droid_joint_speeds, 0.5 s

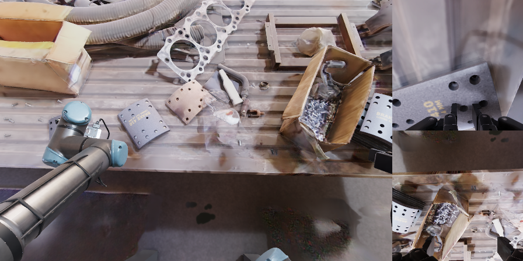R joints 44 -127 110 -95 -70 -40, 372 -371 440, 50 -2 -87, 3 100 0, 88. L joints 85 -69 118 -135 -56 -94, 513 544 45, -2 56 -83, -100 2 4, 24. Camera 251 -1 838, 38 4 -93, 4 -100 -2

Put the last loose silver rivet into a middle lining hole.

[0.00, 0.00, 0.00, 0.00, 0.00, 0.00, 0.00, 0.05, -0.09, -0.06, 0.11, -0.06, 0.06, 0.27]
